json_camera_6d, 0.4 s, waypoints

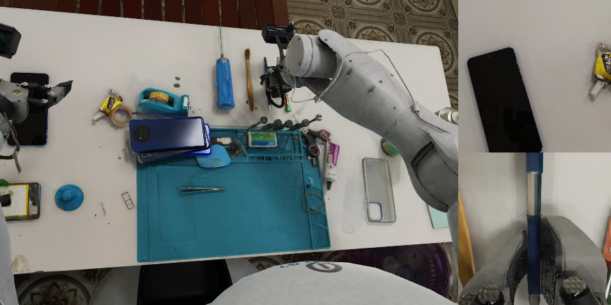R 102 -166 973, -28 5 96, 96 -1 28, 7. L -330 -132 635, 1 -61 79, 95 25 18, 120. Camera 852, 26 -26 -93
{"right": {"position": [0.102, -0.166, 0.973], "rotation": [-0.024, -0.999, 0.046, 0.960, -0.010, 0.280], "gripper": 0.007}, "left": {"position": [-0.330, -0.132, 0.635], "rotation": [0.307, -0.748, -0.588, 0.951, 0.251, 0.178], "gripper": 0.120}}

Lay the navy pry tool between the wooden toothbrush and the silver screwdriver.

{"right": {"position": [0.100, -0.165, 0.979], "rotation": [-0.022, -0.999, 0.049, 0.960, -0.007, 0.279], "gripper": 0.025}, "left": {"position": [-0.330, -0.132, 0.635], "rotation": [0.307, -0.748, -0.588, 0.951, 0.251, 0.178], "gripper": 0.120}}
